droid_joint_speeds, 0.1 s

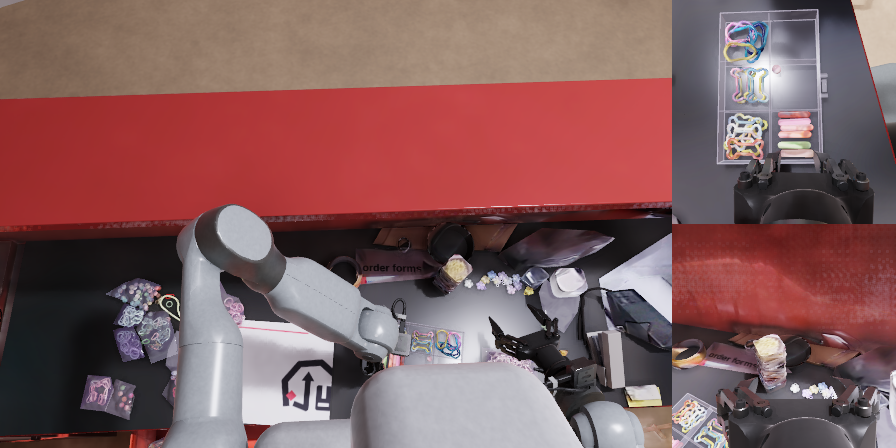R joints 44 -62 -106 138 40 -21 -18, 295 -333 206, 78 21 -59, 26 -97 0, 89. L joints -29 -89 106 -107 -84 39 -9, 231 -70 30, -4 -17 -98, -98 21 0, 43. Camera 71 50 1271, 38 -2 -92, -4 -100 0

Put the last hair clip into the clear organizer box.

[0.00, 0.00, 0.00, 0.00, 0.00, 0.00, 0.00, 0.00, -0.05, -0.12, 0.14, 0.06, -0.10, -0.18, 0.00, 0.61]
